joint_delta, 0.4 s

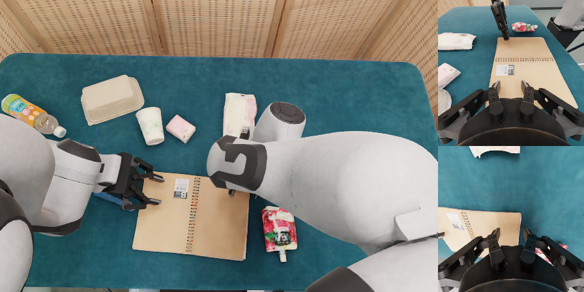R joints 22 14 -4 -146 27 146 -50, 369 -102 29, -25 17 -95, -4 -99 -16, 56. L joints -16 17 16 -149 -75 128 117, 366 135 30, -4 -71 -71, -100 6 0, 50. Camera 172 -29 865, 37 0 -93, 3 -100 1

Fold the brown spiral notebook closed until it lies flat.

R496530506515511511488501 L503524496511487500517499
